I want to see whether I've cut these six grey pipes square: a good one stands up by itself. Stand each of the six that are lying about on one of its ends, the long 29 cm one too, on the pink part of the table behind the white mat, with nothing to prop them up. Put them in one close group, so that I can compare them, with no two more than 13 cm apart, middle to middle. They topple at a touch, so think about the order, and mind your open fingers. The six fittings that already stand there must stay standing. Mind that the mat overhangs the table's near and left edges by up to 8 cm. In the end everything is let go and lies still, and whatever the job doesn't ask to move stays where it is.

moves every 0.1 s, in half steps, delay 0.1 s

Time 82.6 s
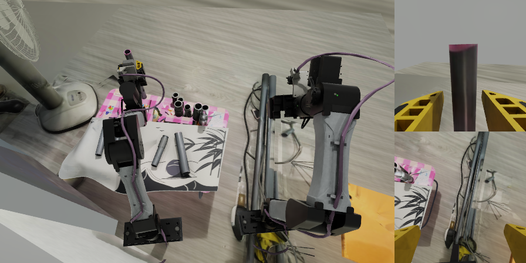C561 R567649350499586552600499503094 L430668426485480597599502516044

L500510500
L500506500
L502504500
L500504500
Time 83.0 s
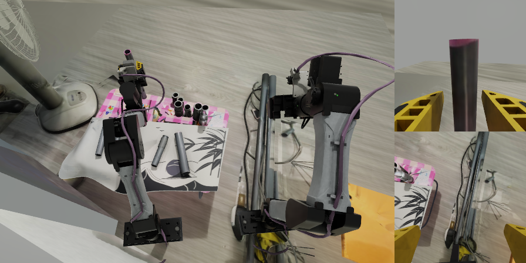C561 R567649350499586552600499503094 L430669426485481597599502516044

hold
hold
hold
L503502487
L503506477496500501500
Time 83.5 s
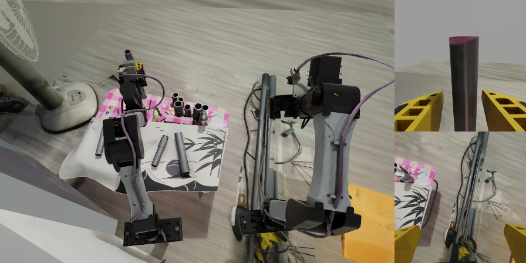C561 R567649350499586552600499503094 L430670425484482597599502516044

L512550448466500494519
L521572425438498490519
L533546404425498487511
L539506398425498487500
